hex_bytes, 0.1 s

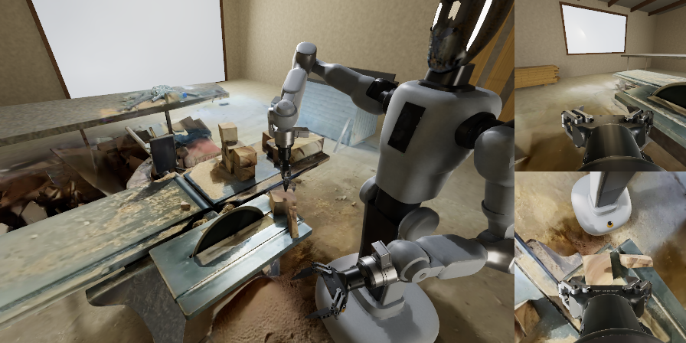R 110 587 832, 5 100 -6, 2 -6 -100, 101. L 100 604 362, -95 24 -18, -18 2 98, 102. Camera 720, 0 53 85, 100 0 0

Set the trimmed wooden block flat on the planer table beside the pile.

7F17E380A8257E17C0000800800800800800800000
